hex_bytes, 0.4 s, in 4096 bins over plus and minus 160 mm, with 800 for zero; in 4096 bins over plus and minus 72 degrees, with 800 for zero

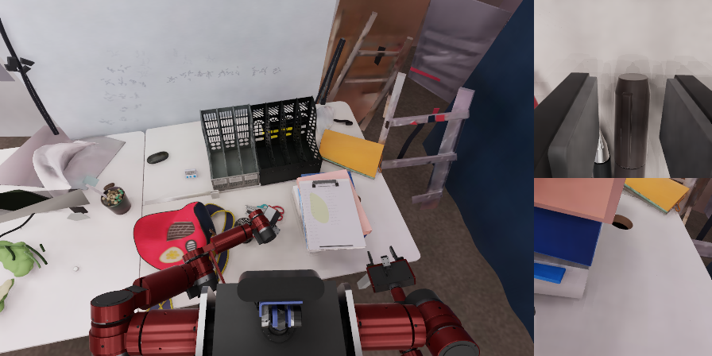R 462 1150 385, -3 35 94, 94 -30 14, 78. L 32 1281 542, 24 95 20, -49 30 -82, 25. Camera 1311, 1 84 54, 100 -1 0

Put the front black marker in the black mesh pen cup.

80080080080080080001A7FD7FF86A800800800B4E
